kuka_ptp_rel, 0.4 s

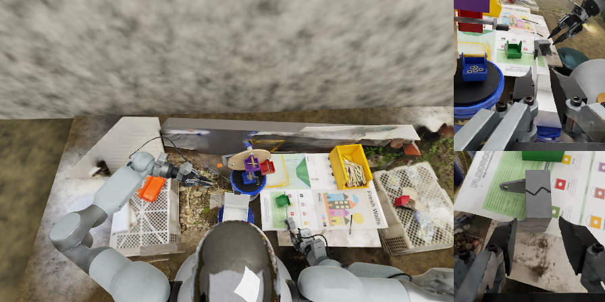R joints -25 -3 -83 130 60 15 34, 227 -293 72, 62 17 -77, 26 -97 0, 39. L joints 2 -32 47 -82 -59 0 73, 406 92 248, -20 -92 -33, -97 13 22, 16. Camera 59 8 1267, 44 1 -90, -1 -100 -2

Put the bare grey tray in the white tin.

R: PTP_REL {A1 0.32, A2 1.60, A3 0.28, A4 -0.95, A5 0.70, A6 -0.32, A7 0.48}
R: GRIP(37.8)
L: GRIP(17.0)
